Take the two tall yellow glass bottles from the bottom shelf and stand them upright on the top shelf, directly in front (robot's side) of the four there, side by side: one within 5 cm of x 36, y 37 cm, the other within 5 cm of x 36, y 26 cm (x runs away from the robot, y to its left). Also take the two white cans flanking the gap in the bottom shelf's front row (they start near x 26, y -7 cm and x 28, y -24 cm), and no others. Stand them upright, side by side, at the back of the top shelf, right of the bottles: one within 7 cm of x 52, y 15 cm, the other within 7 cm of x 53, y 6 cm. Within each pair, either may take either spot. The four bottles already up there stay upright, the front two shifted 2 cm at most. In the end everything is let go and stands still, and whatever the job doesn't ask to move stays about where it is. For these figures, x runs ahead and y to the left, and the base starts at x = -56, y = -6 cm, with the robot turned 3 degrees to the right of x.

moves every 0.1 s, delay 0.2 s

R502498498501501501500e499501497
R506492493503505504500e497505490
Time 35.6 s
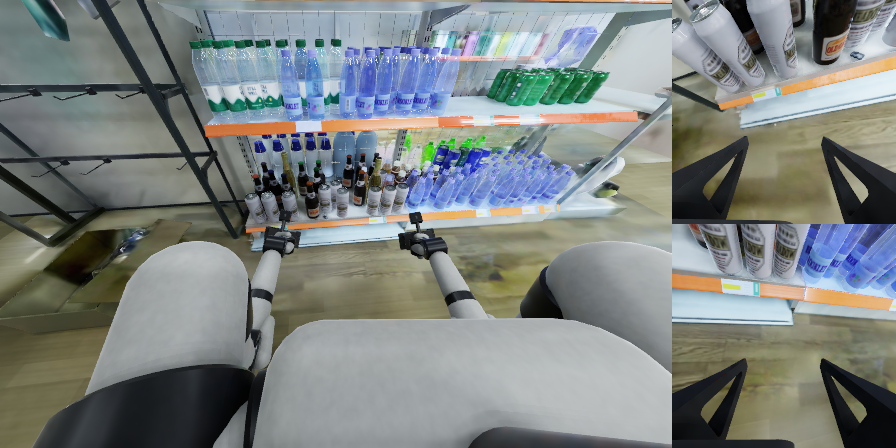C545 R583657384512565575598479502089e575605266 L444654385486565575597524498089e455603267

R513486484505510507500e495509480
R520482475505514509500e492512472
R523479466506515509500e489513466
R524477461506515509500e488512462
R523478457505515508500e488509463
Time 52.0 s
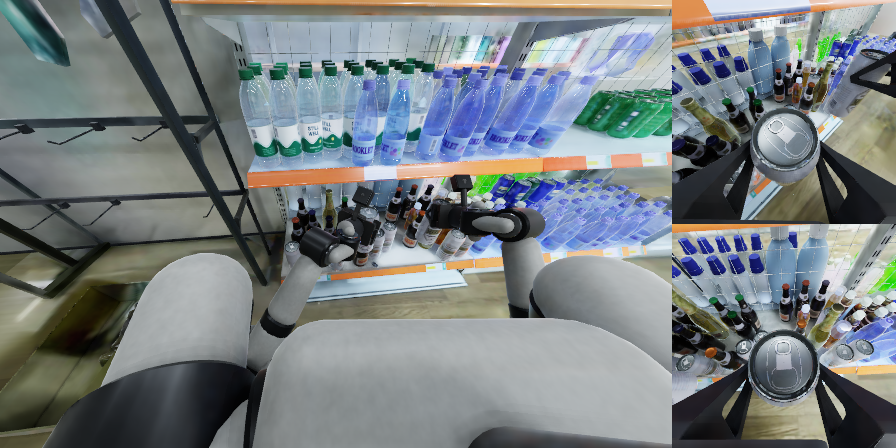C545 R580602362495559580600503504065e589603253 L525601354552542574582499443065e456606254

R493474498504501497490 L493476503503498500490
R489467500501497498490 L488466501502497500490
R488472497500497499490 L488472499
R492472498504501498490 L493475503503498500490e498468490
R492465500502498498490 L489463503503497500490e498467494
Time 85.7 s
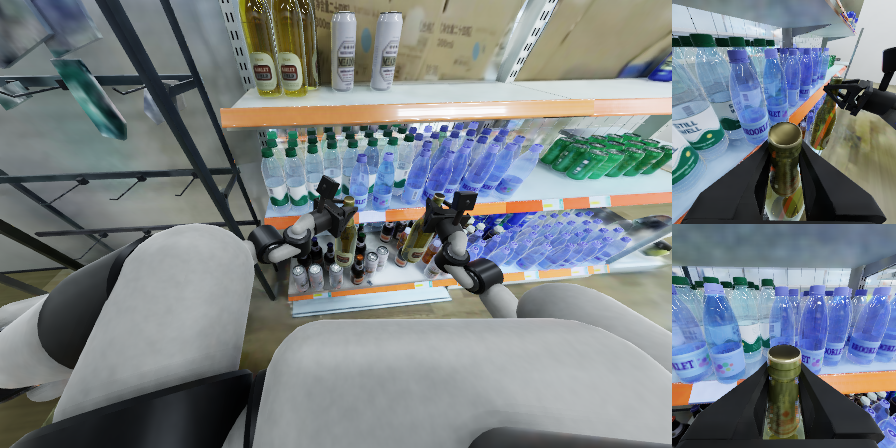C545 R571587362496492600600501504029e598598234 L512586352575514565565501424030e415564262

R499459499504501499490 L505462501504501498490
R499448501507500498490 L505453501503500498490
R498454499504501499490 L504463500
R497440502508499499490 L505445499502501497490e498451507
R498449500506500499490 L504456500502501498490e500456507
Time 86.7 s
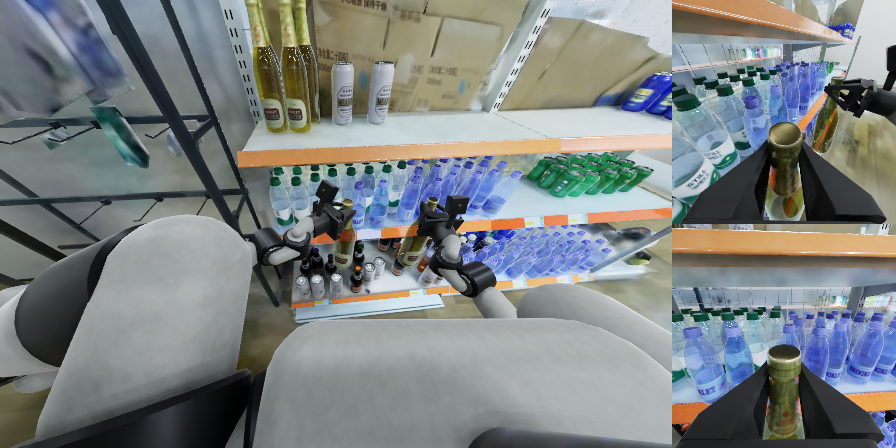C545 R568590361495493600600501505029e596599233 L512588352575514564565501424030e415560264

R501459499503502498490 L502466503503500498490
R501448501506500499490 L501456504503499499490
R501453499504502499490 L504462499
R502438503509500499490 L506443499502501497490
R501448501506501499490 L504455501503501497490
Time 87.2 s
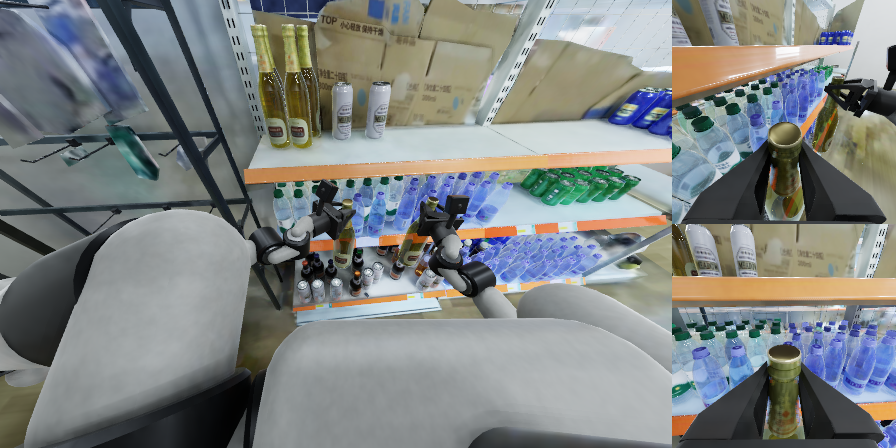C545 R568590361495493600600501505029e596599233 L511588352575515564565501424030e415557265

R501458499503502499490e499471501 L504468501503501498490e503468505
R498448501505498499490 L502457502e500458505
R498453499503500499490 L503461500
R499438504508498499490 L503437504504500497490
R499447502506500499490 L503452503503500497490
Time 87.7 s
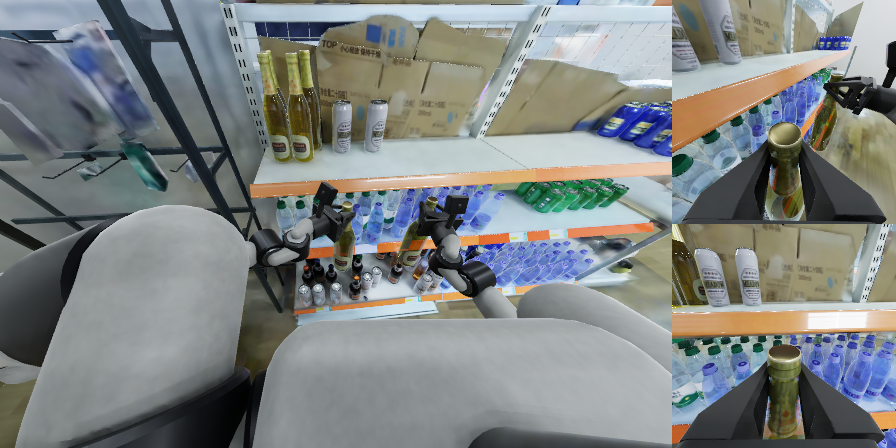C545 R567590361494494600600501506029e597599233 L511590351575516564565500424030e415555266

R499458500504501499490e502471502 L503467502503500498490
R491450502504494499490 L498458504501500498490
R492456501502496499490 L498464503e500461503
R488440505505492498490 L497445505501501498490e498448503
R490448503504495499490 L499456504
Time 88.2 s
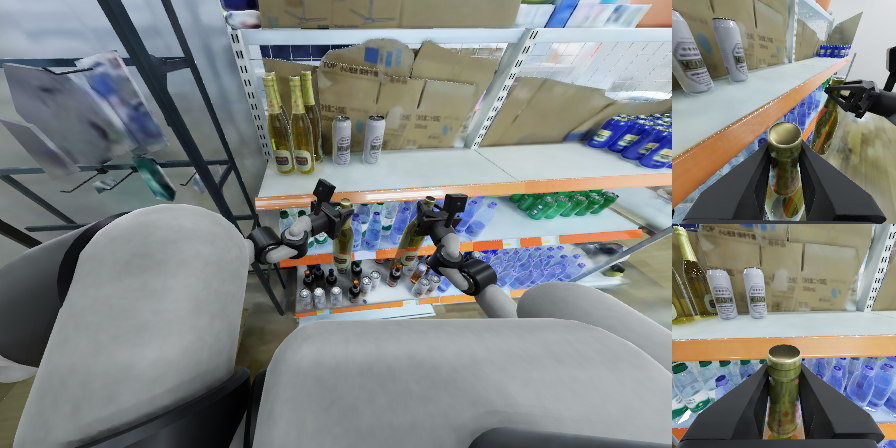C545 R565590361489495599599503511029e600596235 L510588353575515565566499425030e414554266

R482438504503490499490e529441522 L495446505501501498490
R473431505501485499490 L490440506499501498490
R469421506502481498490 L486429509499501499490
R469415506504482498490 L485424510501501499490
R469420503504481499490 L488428505
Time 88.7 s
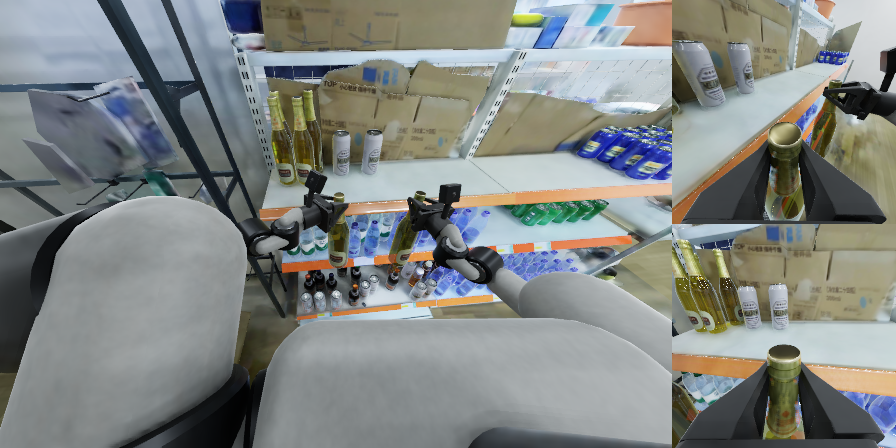C545 R557587362473500596596506527029e612584243 L506585354575517564565494424030e413547265

R469423501505479500490e518409532 L489434502500502499490
R471427501506479500490e510430523 L488437502
R473430501505480501490 L487440501
R471432504505484501490 L486440504502502499490
R467433505506486501490 L485440507502502499490
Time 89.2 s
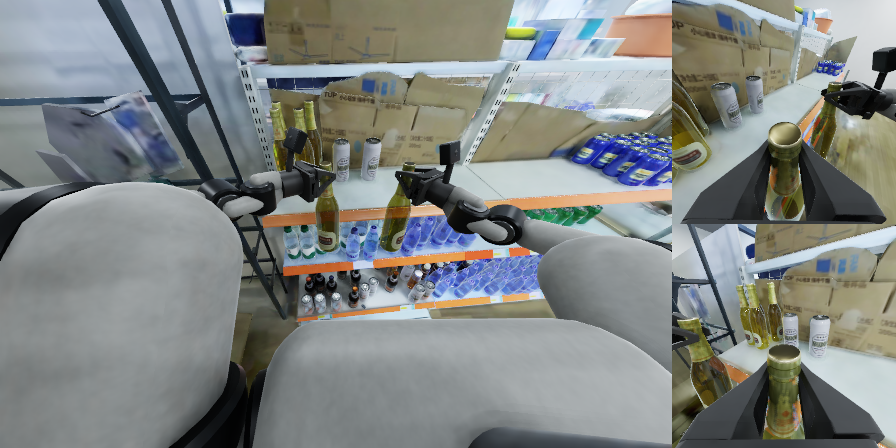C545 R541563363439501579579509561029e623550261 L497561357576518563565492424030e412527260

R465431512508491502490 L481440514504501500490e508474486
R462431515508495502490 L479442518505500501490e508481490
R464441515508498502490 L479454520505497500490
R468449515509500502490 L484464518504496499490e505496499
R476462512508500501490 L490475513503498499490
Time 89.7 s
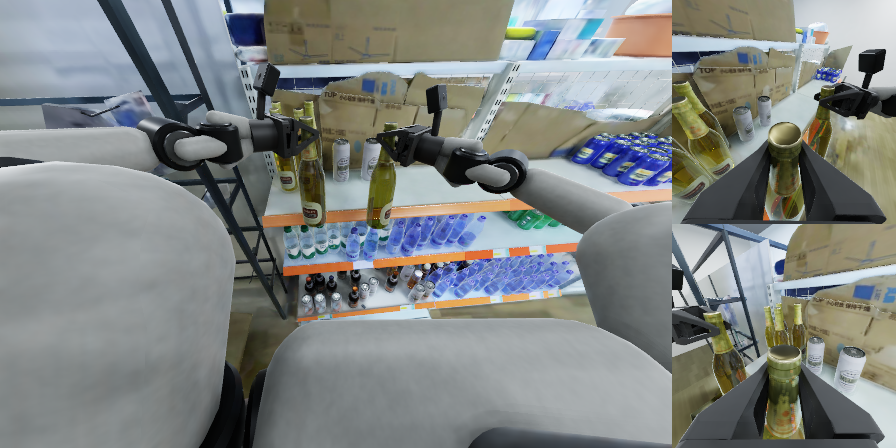C545 R527544368426501567567510573029e619551271 L488540362577518562563493423030e413514254

R475471512507500501490 L489480514503496499490
R471475515507500501490 L484482518504492499490
R470476514506499502490 L481484520504490499490
R469476513507499502490 L480486521504490499490
R468476515508499502490 L480488522504489500490
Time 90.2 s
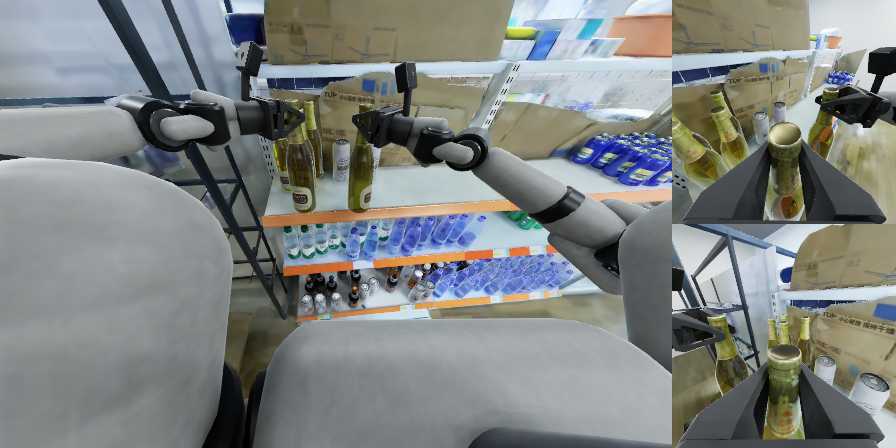C545 R511536376425498566566507575029e607556286 L479534370570516569571495429030e414514255

R466478516507499502490 L478490523504488500490
R476477509506499502490 L485489516504492500490
R475475508507498502490 L485488516504492500490
R471476512507498502490e472503520 L481487519504490500490
R466478515507498502490e466505522 L478487523504489500490
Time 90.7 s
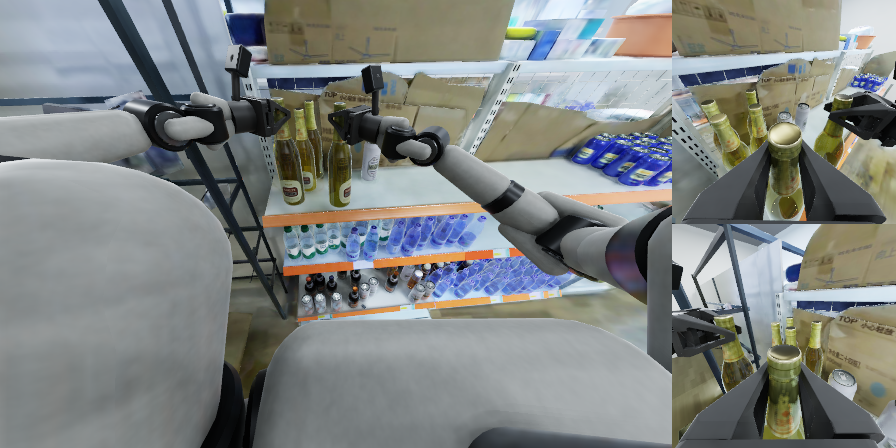C545 R497537383423496564564505577029e594559296 L469535379558515580581498442030e413517258

R474476507506498503490 L484488516504491500490
R474478508506498503490 L486490516504492500490
R471481512507499502490 L484491518504491500490
R477480509507499503490 L486489516504492500490
R482484502506498503490 L489497511504494500490
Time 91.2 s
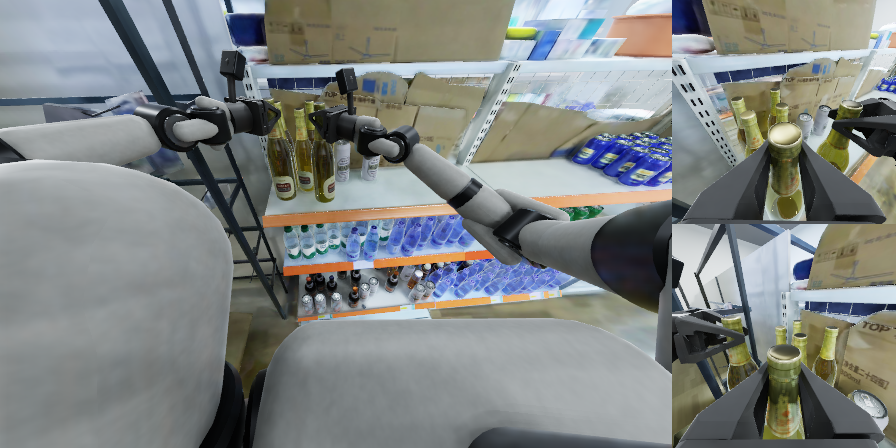C545 R483540391422495562562503578029e582562302 L460537387545515588589500455030e413521262

R487491503506499503490 L493504509504496500490
R493491503505500502490e491506504 L496500506503497499490
R497494500504500503490e496509501 L498501503503498499490
R500491499505500503490 L498499502504498499490
R500491499506501503490 L499502502503499499490
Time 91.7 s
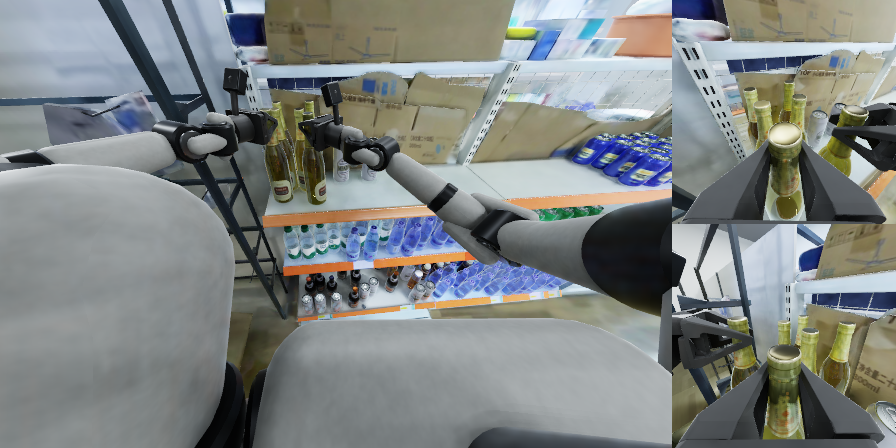C545 R476546393420495560560502580029e575564304 L456544391538514591592501461030e414525265

R500487499505501502490 L500498502
R500491500503500502490 L500494502503499500490
R500495500503500502490 L500492502504499500490
R500497500 L499494502503499499490
R500499500 L499496502
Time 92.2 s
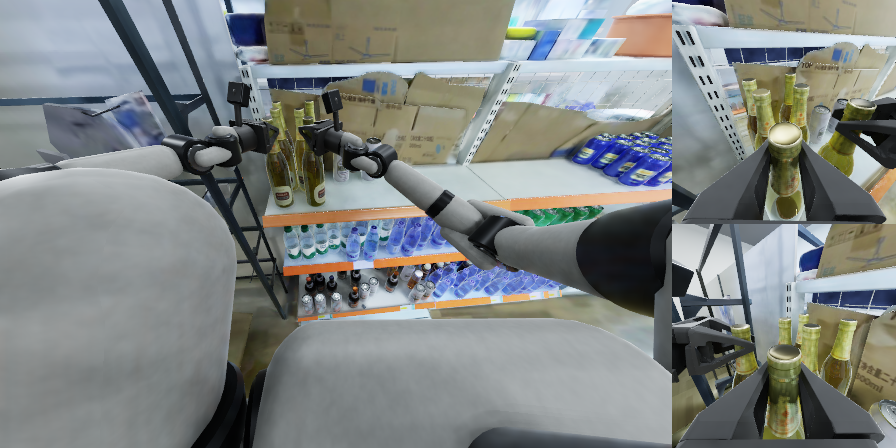C545 R476548393421491560560501580029e575566303 L456549391538514592592501462030e413528266

R501501501 L499499502
R501502501 L500502501
R501504501 L499505501
R501504501 L499505501
R501504502 L498504500
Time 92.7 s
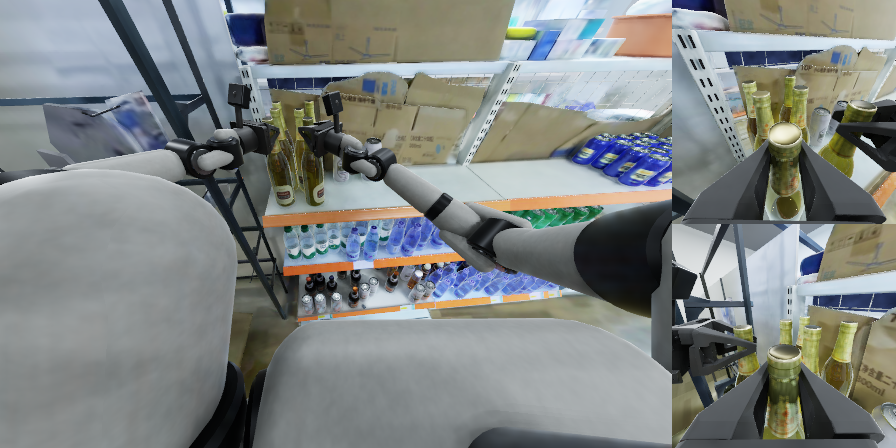C545 R476548392420488559560500580029e574568303 L456549392538511592592502462030e413529266

R502504502 L498503500
R502504502 L498503500
R502504502 L498503500
R502504502 L498503500
R502503502 L498502500
R501503501 L499502500
R501502501e501504502 L499502500
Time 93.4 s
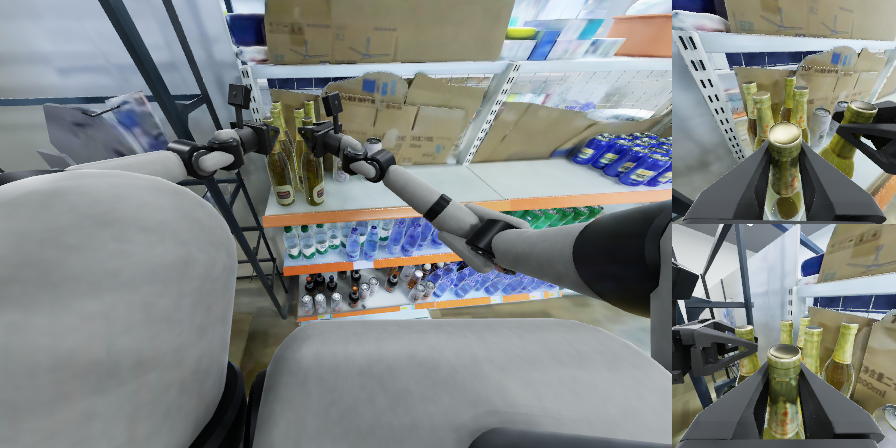C545 R476548392420487559560500580029e574568303 L456549392538510592592502462030e413529266

R501502501
R502501501
R502501501
R502501501
hold
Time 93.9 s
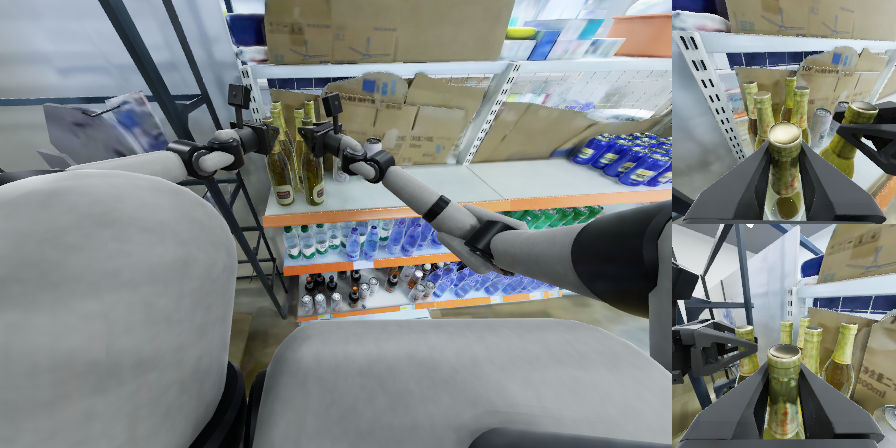C545 R476548392421486559560500580029e574569302 L456549392537510592593502462030e413529266

hold
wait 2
R501501501499501499526 L500501500500500500525
R501500501499501499526 L500501500500500500525
R500499500500500500522 L500501500500500500522
R498491499 L501494501
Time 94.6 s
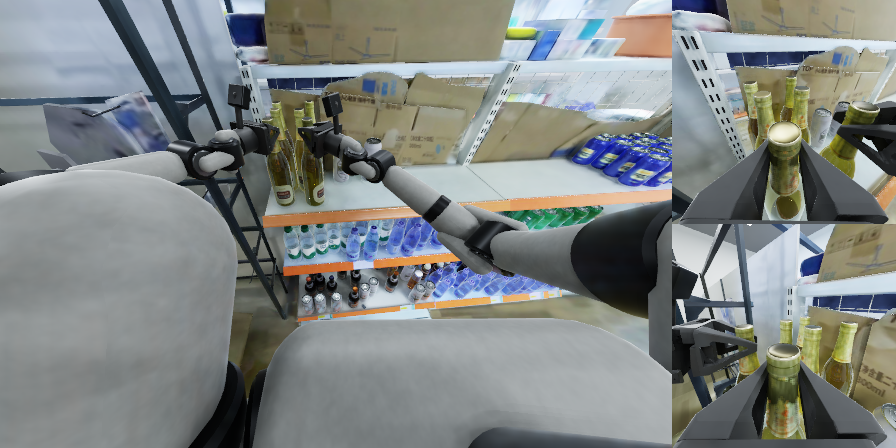C545 R476548392421487560560500580031e574569302 L456549392537510592593502463031e413529266

R497491498 L501492501
R497492498 L501494500
R497494498 L500495500
R506492493 L496492491
R515489487 L492489482
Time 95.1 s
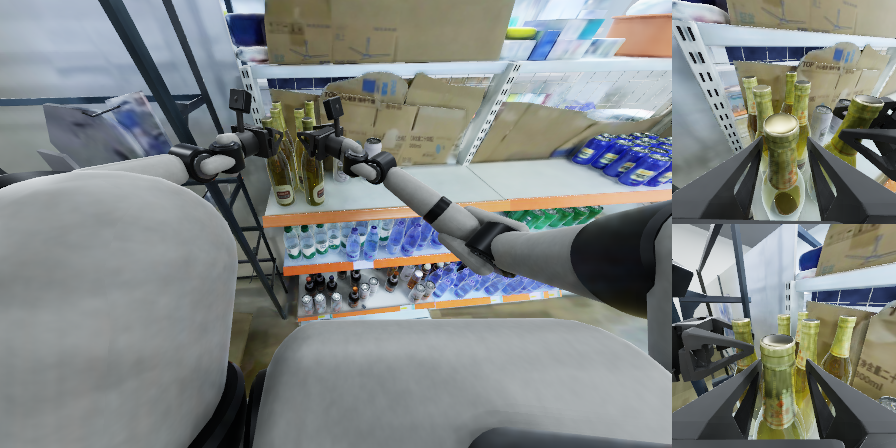C545 R477551393421489560561500580053e574569302 L456551392537511592593501463053e413529267

R522490485 L489489476
R522495489 L490493477
R520497492 L493493481
R515497495 L496493486
R512497495 L498495488
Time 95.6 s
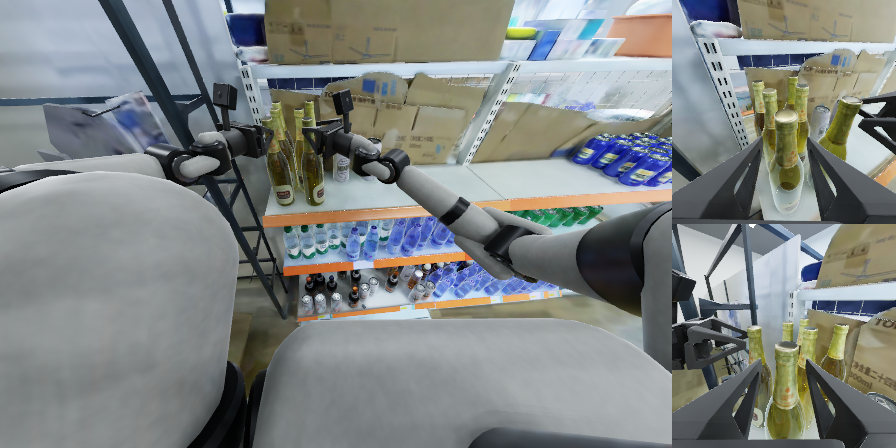C545 R482545386420487559560499580053e582569299 L451547384535510593593502464053e412522259

R511497496 L499496489
R510497497 L499496490
R509497498 L500496491
R508498497 L500496492
R509497497e504504495 L500497492
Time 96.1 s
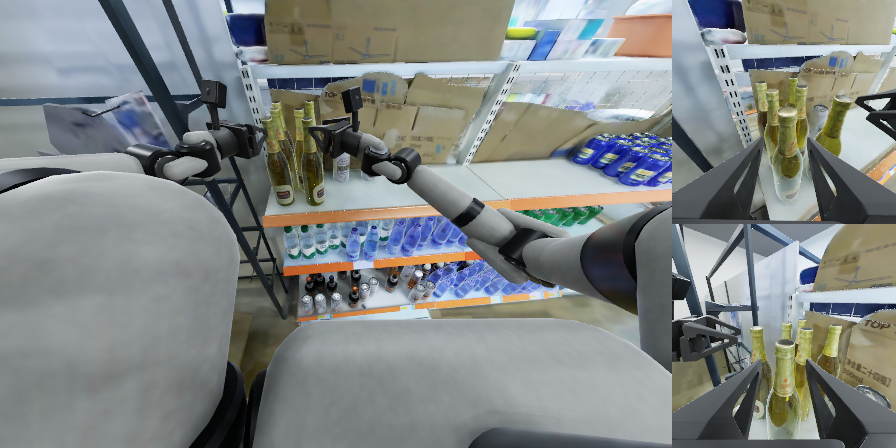C545 R486544384420487559560499580053e586568297 L449545379535510593593502464053e413517254

R509497497e504505495 L500497491
R506499499 L501497494
R502501500 L502498497
L503498498
L503499498
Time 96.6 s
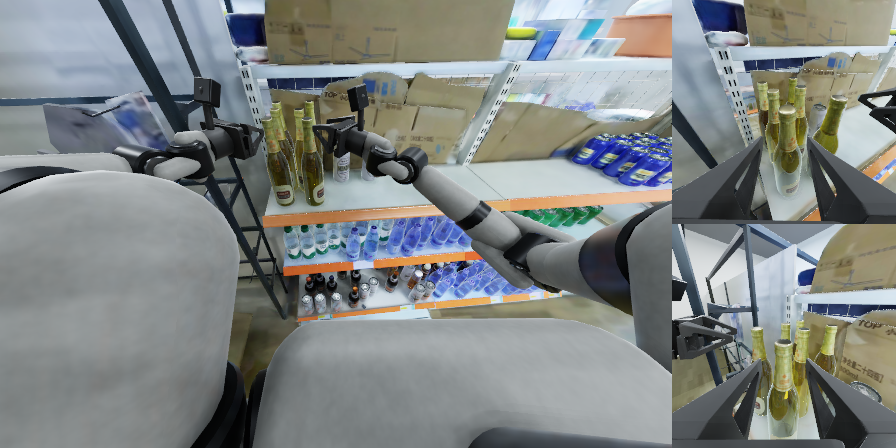C545 R489543382421487560560500580053e588569296 L448544376535510593593502464053e413514251

L503499498
L503499498
L502499499
hold
hold
hold
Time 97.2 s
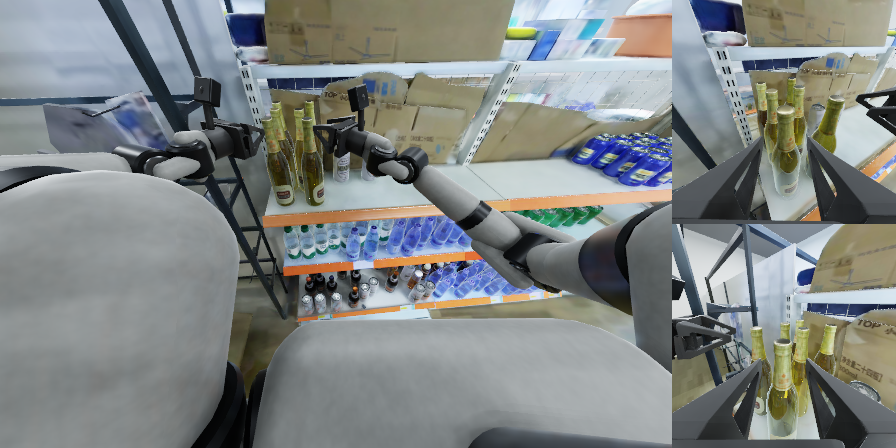C545 R490543382421488560560500580053e588570295 L448544376536510593593502464053e413514251

hold
hold
hold
hold
hold
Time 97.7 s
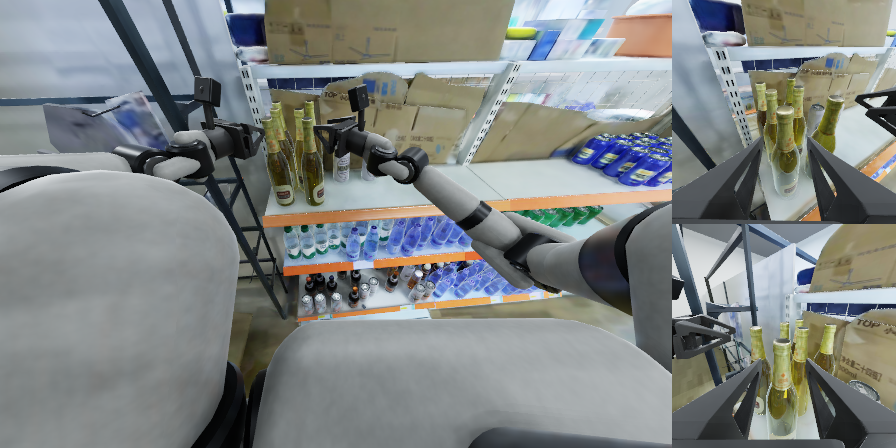C545 R490543382421488560560500580053e589570295 L449544376536510593593502463053e413514251

hold
hold
hold
hold
hold
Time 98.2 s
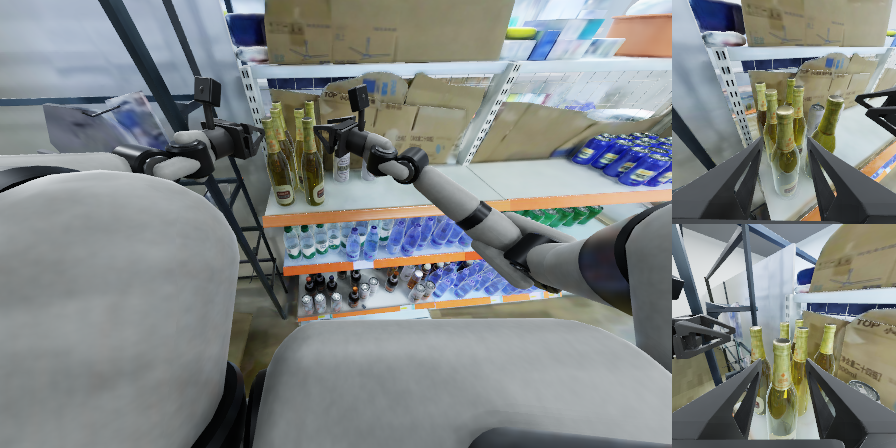C545 R490543382421488560561500580053e589570295 L449544376536510593593502463053e413514251

done
